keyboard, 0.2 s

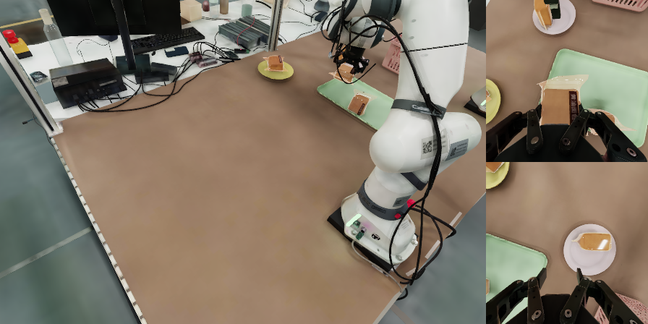R 642 644 1350, 0 100 0, 50 0 87, 70. L 517 645 1120, 11 96 24, 85 3 -52, 71. Camera 766, 6 76 65, 100 -8 0

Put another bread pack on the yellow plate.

R> a1 s20 x1 L> a19 w7 q2 x1
